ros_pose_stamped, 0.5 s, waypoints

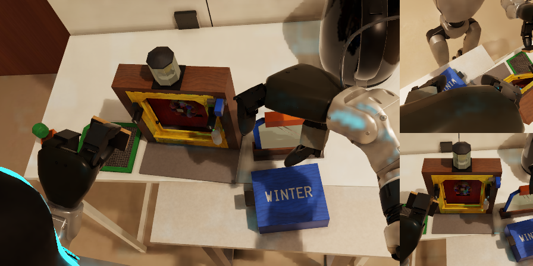R 263 -135 224, -45 44 -78, 45 86 23, 58, tips -32 47 128, -31 113 124, -56 44 54. L 267 116 176, 88 -15 -44, 36 -39 85, 40, tips 8 61 132, 5 108 135, 43 41 59. Camera 22 -196 708, 44 27 -86, 21 -96 -20
right_pose: {position: {x: 0.2632, y: -0.1352, z: 0.2236}, orientation: {x: -0.191, y: -0.923, z: -0.183, w: 0.280}}
right_gripper: {position: 0.0576}
right_thumb: {thumb_x: -0.0318, thumb_y: 0.0466, thumb_z: 0.1281}
right_index: {index_x: -0.0307, index_y: 0.1133, index_z: 0.1239}
right_middle: {middle_x: -0.0561, middle_y: 0.0444, middle_z: 0.0541}
left_pose: {position: {x: 0.2671, y: 0.1165, z: 0.1761}, orientation: {x: 0.729, y: 0.435, z: 0.402, w: 0.343}}
left_gripper: {position: 0.0395}
left_thumb: {thumb_x: 0.0078, thumb_y: 0.0606, thumb_z: 0.1321}
left_index: {index_x: 0.0049, index_y: 0.1084, index_z: 0.1353}
left_middle: {middle_x: 0.0430, middle_y: 0.0410, middle_z: 0.0587}

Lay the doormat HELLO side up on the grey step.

right_pose: {position: {x: 0.2728, y: -0.0495, z: 0.2540}, orientation: {x: -0.050, y: -0.902, z: -0.261, w: 0.339}}
right_gripper: {position: 0.0847}
right_thumb: {thumb_x: -0.0327, thumb_y: 0.0356, thumb_z: 0.1269}
right_index: {index_x: -0.0330, index_y: 0.1216, index_z: 0.1238}
right_middle: {middle_x: -0.0560, middle_y: 0.0444, middle_z: 0.0538}
left_pose: {position: {x: 0.2552, y: 0.0780, z: 0.2128}, orientation: {x: 0.706, y: 0.294, z: 0.505, w: 0.401}}
left_gripper: {position: 0.0000}
left_index: {index_x: 0.0049, index_y: 0.1086, index_z: 0.1353}
